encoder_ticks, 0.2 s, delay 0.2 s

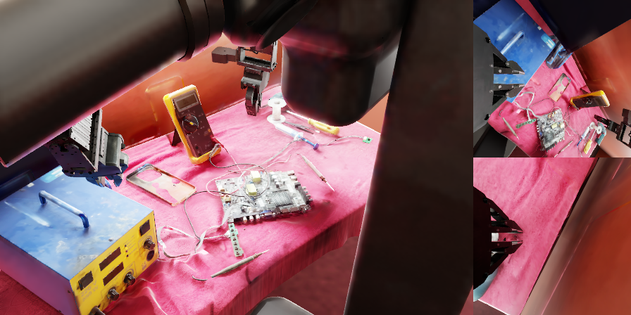R joints -51 -40 79 -46 -63 54 11, 452 -434 16, 7 -3 -100, 25 -97 4, 15. L joints -37 74 -66 -135 76 49 17, 318 169 200, 32 -39 -86, -76 -65 1, 19. Camera -231 518 677, 50 -64 -58, -79 -62 0
1468,1596,2950,1526,1337,2666,2179,15,1627,2892,1298,510,2916,2610,2240,19

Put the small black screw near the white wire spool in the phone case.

1471,1603,2952,1537,1341,2660,2184,16,1627,2892,1298,510,2916,2610,2240,20
